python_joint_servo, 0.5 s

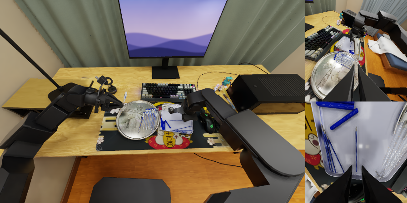R joints -104 48 114 -69 -78 72 63, 590 -338 29, -1 0 -100, 100 3 -1, 23. L joints 73 -30 -55 94 107 -10 -59, 560 -13 197, 0 -93 -38, -92 -15 37, 7. Torso joints 197. Base. Camera 298 -163 594, 58 2 -81, 4 -100 0
right.servo_j([-1.817, 0.834, 1.981, -1.199, -1.355, 1.259, 1.092])
right.gripper.move(0.023)
left.servo_j([1.278, -0.524, -0.953, 1.646, 1.864, -0.174, -1.022])
left.gripper.move(0.007)
torso.move(0.197)
base.move(0.000, 0.000, 0.000)

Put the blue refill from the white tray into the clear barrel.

right.servo_j([-1.786, 0.834, 1.959, -1.203, -1.317, 1.247, 1.072])
right.gripper.move(0.024)
left.gripper.move(0.000)
